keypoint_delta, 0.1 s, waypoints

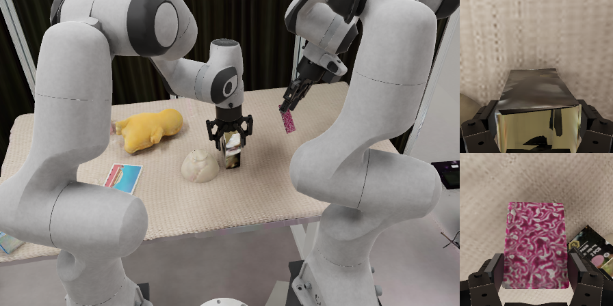R 177 727 1025, -43 88 -19, -49 -40 -77, 54. L 5 826 968, 5 100 -5, 99 -4 16, 62. Camera 870, 0 66 75, 100 0 0

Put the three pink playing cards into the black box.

R510489490483495510489491498 L499452497496501500505500501
